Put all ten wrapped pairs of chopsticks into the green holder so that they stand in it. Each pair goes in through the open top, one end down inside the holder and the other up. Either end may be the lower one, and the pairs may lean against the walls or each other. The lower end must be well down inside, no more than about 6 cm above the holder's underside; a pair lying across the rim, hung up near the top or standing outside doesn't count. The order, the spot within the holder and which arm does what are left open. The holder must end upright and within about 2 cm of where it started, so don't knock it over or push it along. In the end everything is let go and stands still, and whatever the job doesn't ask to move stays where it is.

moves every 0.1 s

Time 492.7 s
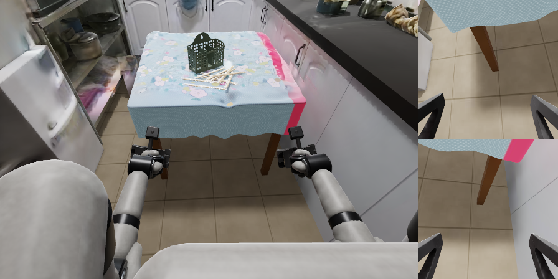C545 R583657385511566574598481503089e574604268 L446657386489565575598519498089e455605268

R500496497 L504494497500503499500 B500500502
R502491494499501500500 L508488494500506499500
R502485489497502501500 L514480490500511498500
R504483485497502502500 L519480485499513498500
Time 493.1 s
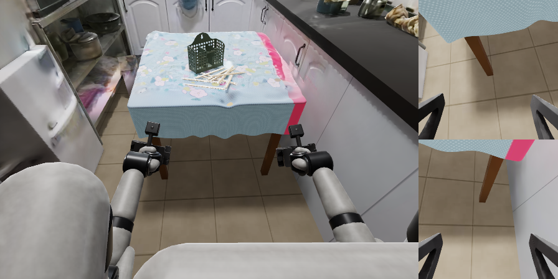C545 R581653383510568573599483502089e574605266 L450649385498564577598517489089e451604265

R506482484497502501500 L519479483499514498500
R506483483496503501500 L519479483499514498500
R504483483497503502500e496505490 L519479483499514498500
R505481485498502501500e496505491 L519479483499514497500
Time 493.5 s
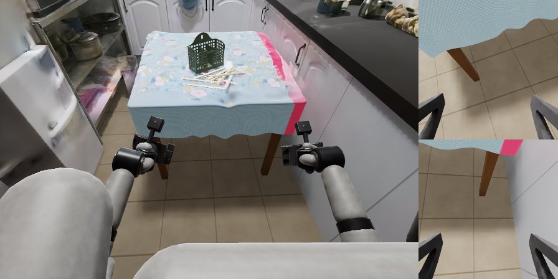C545 R583646377511571569599485500089e575606262 L458638380515563576594514470089e443603259

R504483484497502501500 L519478483499514497500
R501483484496502502500 L517477484499514498500
R503481485497503502500 L519477484499514498500
R501481485497502502500 L518477484499514498500
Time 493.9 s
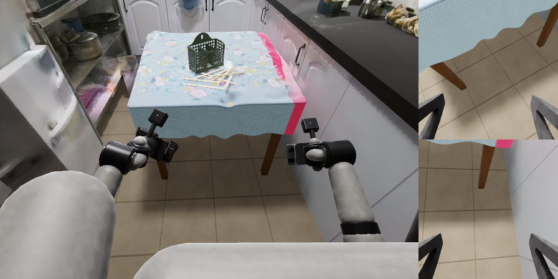C545 R584639370512575565599487498089e574607260 L466627374533561572587510452089e436599256

R500482485497502502500 L519477484499514498500
R502481485497502502500 L518478484499514498500
R502481485497503502500 L519477484499514497500
R502481485498503502500 L518476484500514498500
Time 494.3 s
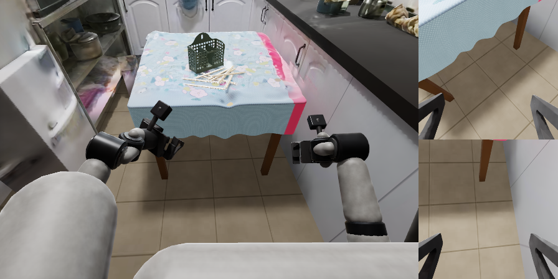C545 R584632364511579561599490495089e574607259 L473617369548560564577507436089e430594255

R501481485498502502500 L519476484500514498500
R502482484497502502500 L520476484499514498500
R501481485497502502500 L520475485499514498500e483481504
R500480486497502502500 L519473486501514498500e483472503
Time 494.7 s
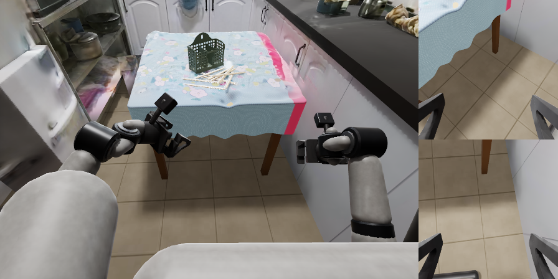C545 R583626358509582557600494492089e573607259 L481607363562558553563503423089e424589256

R502479486497502501500 L517473486501514498500
R505476485497502500500 L519471485500514497500
R504477484496502501500 L520469485499515497500
R503478483498501501500 L520470484499515498500
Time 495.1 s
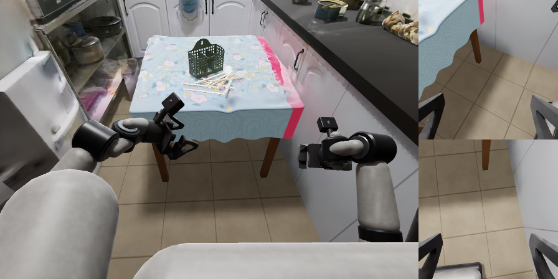C545 R582628351508583555600496491089e574608254 L487605355573554541548502412089e421586253

R502481489497502500500 L510480491499508499500
R502481489496502501500 L510479491500508499500e493460502
R503478486495502501500 L514476487499511498500e492457504
R504479483498502501500 L518469485500514498500
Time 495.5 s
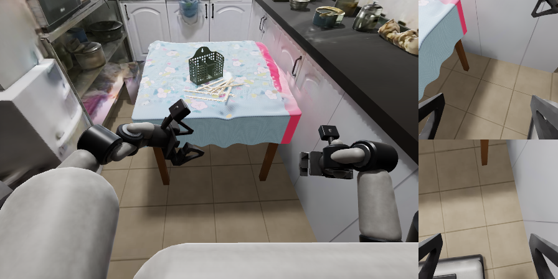C546 R588632343508585551599497489089e578608247 L498607347580551530535501406089e424582250

R501483488496502501500 L511477492500509499500
R501481489495502501500 L510479491500508499500
R501478487495502501500 L513476488500511499500
R502478483498502501500 L519469485500514498500
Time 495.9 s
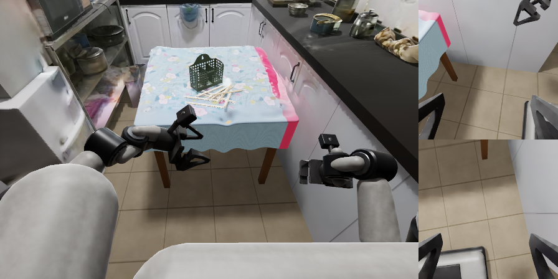C546 R583637341507587548599499487089e572610246 L498609345586549517520499402089e419582254

R502482489496503501500 L510478493500508499500e500465506
R500481490495502501500 L510477493501508499500e500465506
R501478487495502501500 L513474489500511499500
R503479486496502501500 L514472489501511499500
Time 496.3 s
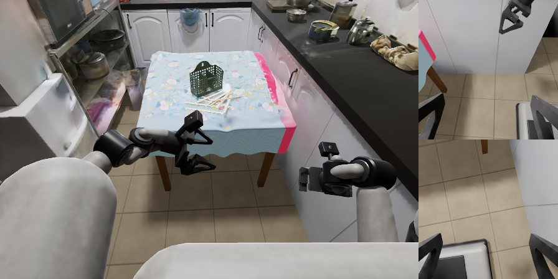C545 R581642340506589544599501486089e569611246 L502610344589546506508500400089e419582259

R503481488496502500500 L511476493501509499500
R501486494 L506487494500505499500
R501493496 L502493498
R502499497 L500499499
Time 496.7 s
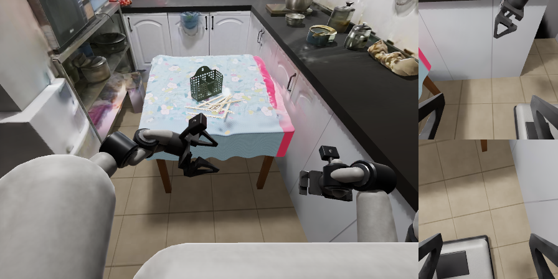C546 R584645336506590543599501483089e569613243 L507614342590544500500500400089e422584261

R502501497
R502500498 L500501498
R503500498 L500501498
R502500498
R502500499
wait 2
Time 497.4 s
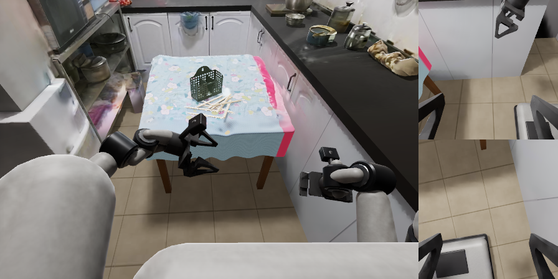C546 R585645336506590542599501485089e573612243 L508613341589545502503500400089e425583258

R500498500
hold
R500498500
R500498500
R500498500
hold
B505500502
B510501504
B515501505
B518502506
B519502507
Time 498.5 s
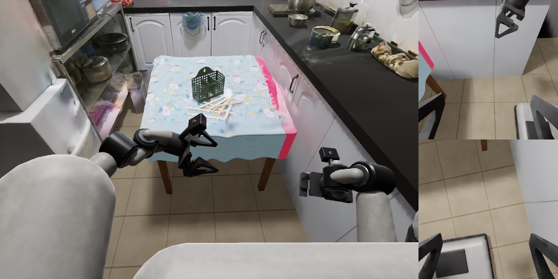C546 R582641339506590542599501484089e569608246 L505609345589545501501500400089e421580263

B519502507
B519502507
B519502507
B519503506
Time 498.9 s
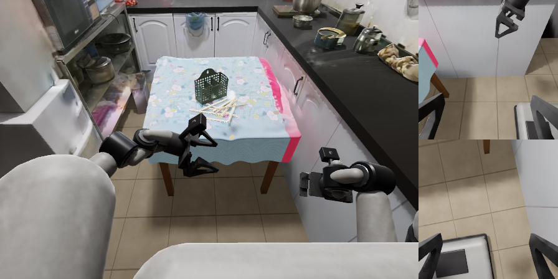C546 R581644336507590542599501483089e567610244 L504612343589545501501500400089e420582261

B519503506
B519503507
B519502507
B519502507
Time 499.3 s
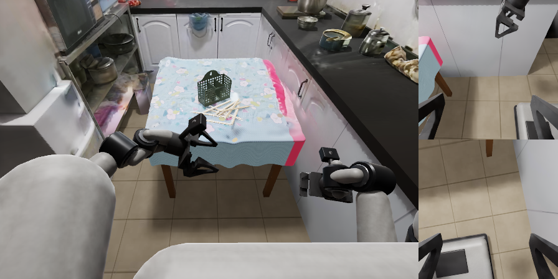C546 R585647335506590542599501484089e571613242 L508614341589545501501500400089e423585259

B519502507
B520502506
B520503506
B520503507
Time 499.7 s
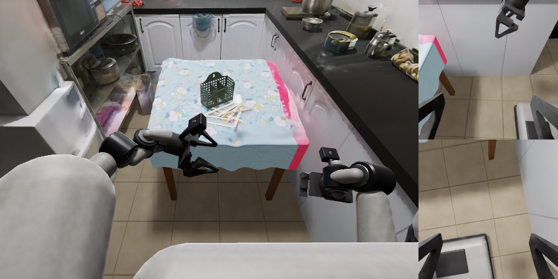C545 R585640341506590542599501483089e571607249 L508608348589545501501500400089e424579266

B519503507
B519502507
B519502507
B519502507
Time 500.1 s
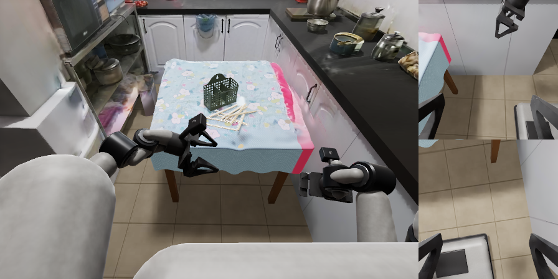C546 R581647341506590542599501484089e568614249 L504615347589545502502500400089e420585264

B519502507
B519502506
B519502506
B519503506
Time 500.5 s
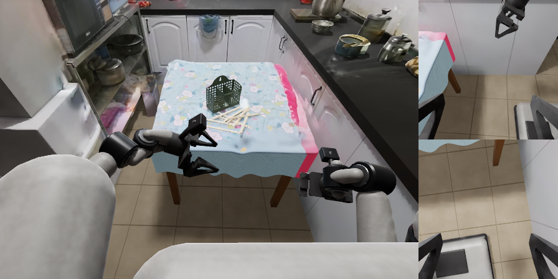C546 R580641333507590542599501483089e566607241 L503609340589545501500500400089e418579259

B520503507
B520503507
B520502507
B519502507
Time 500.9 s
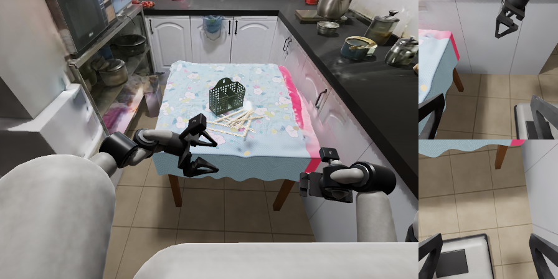C545 R583643337506590542599501483089e569610244 L506611343589545501501500400089e422582261

B519502506
B519502506
B519502507
B519502507
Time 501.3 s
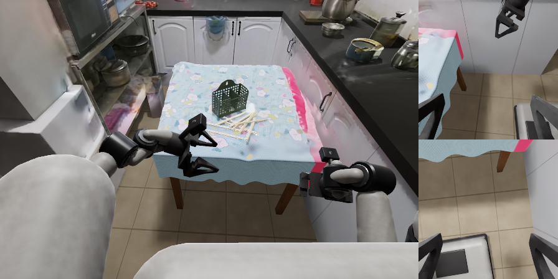C545 R582643343506590542599501485089e569609250 L504611348589545502503500400089e421581264

B519502507
B519503507
B519503507
B520503506
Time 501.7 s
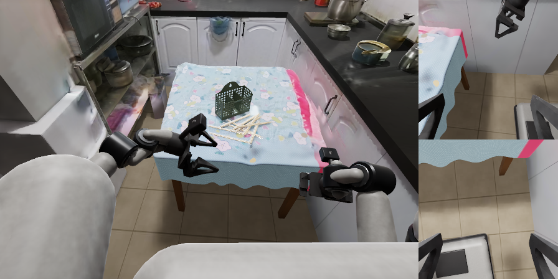C545 R582644338507590542599501483089e568610245 L505612344589545501501500400089e421582262

B520502506
B520502506
B519502507
B519502507
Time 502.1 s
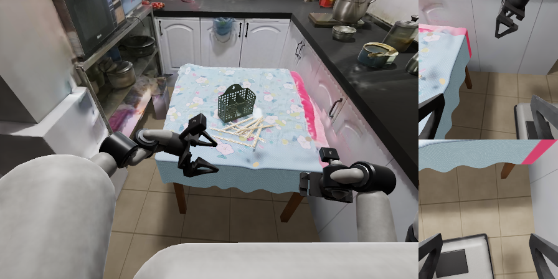C545 R583643337506590542599501484089e569610244 L506611343589545501501500400089e422581261

B519502507
B519502507
B519502506
B519502506
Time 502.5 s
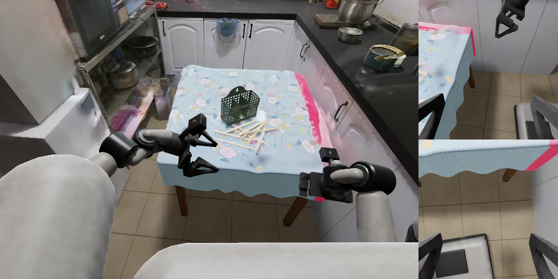C546 R584645336506590542599501484089e571612243 L507613341589545502502500400089e423583258

B519502507
B520502507
B520502507
B520503507
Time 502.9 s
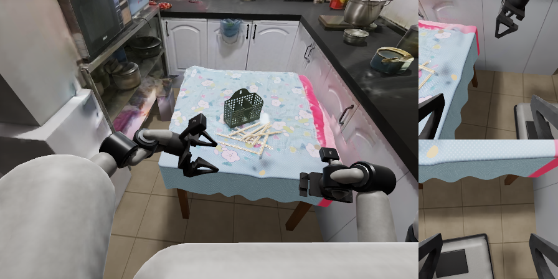C545 R584644336507590542599501483089e570610244 L506612343589545501501500400089e422582261

B519503506
B519503506
B519502507
B519502507
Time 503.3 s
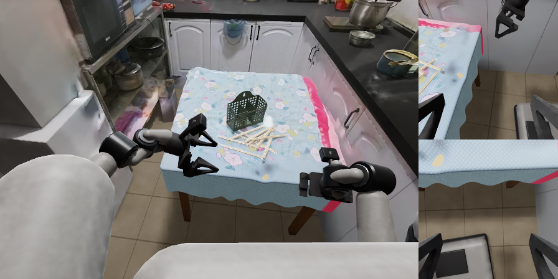C545 R587645336507590542599501483089e573611243 L510613342589545501501500400089e425583260

B519502507
B519502507
B519502506
B520502506
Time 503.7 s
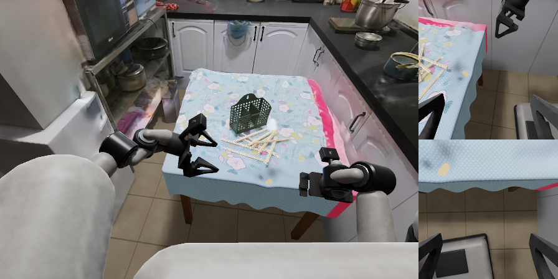C546 R584639338506590542599501484089e571605245 L506606343589545502502500400089e423577260

B520502507
B520502507
B519502507
B519502507
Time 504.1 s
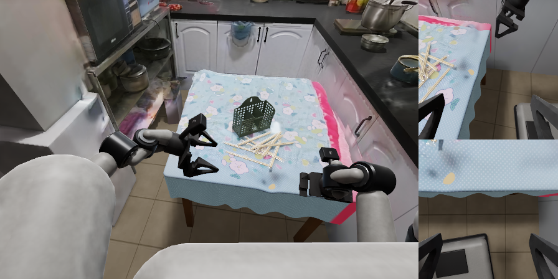C545 R585645337507590542599501483089e571612245 L508613344589545501501500400089e423583262

B519502506
B519502507
B519502507
B519502507
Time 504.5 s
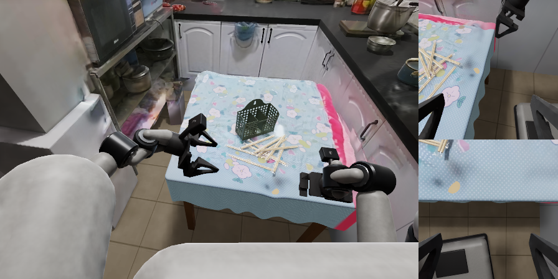C546 R583642340506590542599501484089e569608247 L505610346589545501501500400089e421580264

B520502507
B520502506
B520502506
B520502506
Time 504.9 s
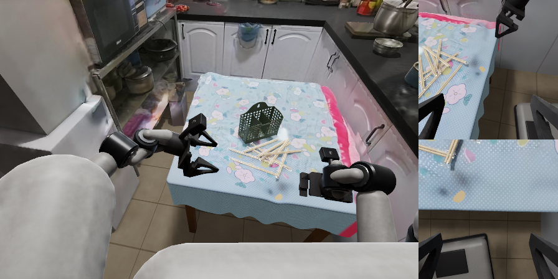C545 R587644342507590542599501483089e573611249 L510612348589545501501500400089e425582266

B519502507
B519503507
B519503507
B519502507
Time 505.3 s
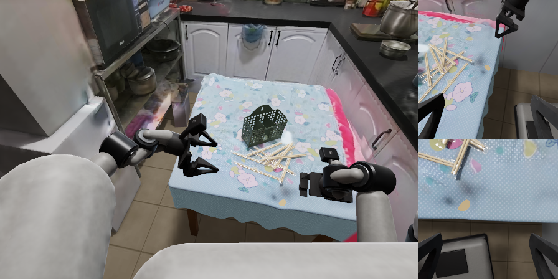C546 R583645337506590542599501485089e571612245 L506613343589545502502500400089e423583260

B519502507
B519502506
B519502506
B520502507
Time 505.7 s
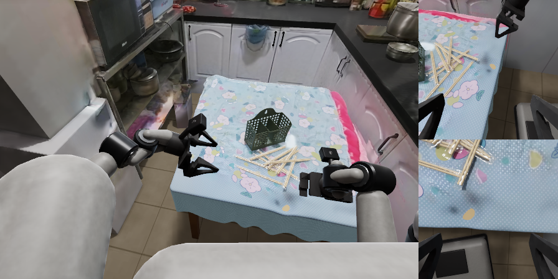C546 R583646338507590542599501483089e569612246 L506613345589545501501500400089e421584263

B520502507
B520502507
B519502506
B519502506
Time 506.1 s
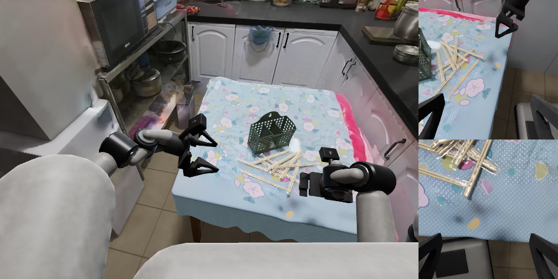C546 R585645336507590542599501483089e570612244 L508613343589545500500500400089e423583261

B519502506
B519502507
B519502507
B519502507
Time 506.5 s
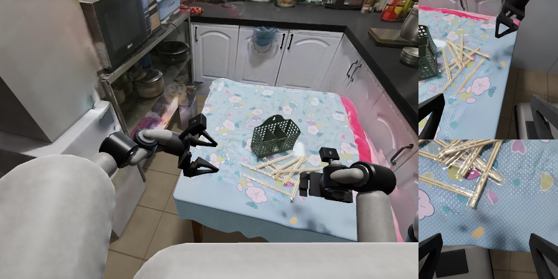C546 R582645335507590542598501483089e568611242 L505613341589545500500500400089e420583260

B519502507
B520502507
B520502506
B520502506
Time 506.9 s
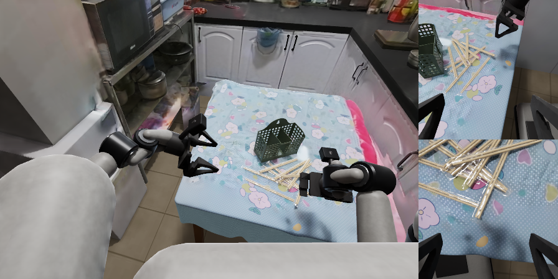C546 R583646336507590542599501483089e569612244 L506614343589545501501500400089e421584261

B520502506
B519502507
B519502507
B519502507
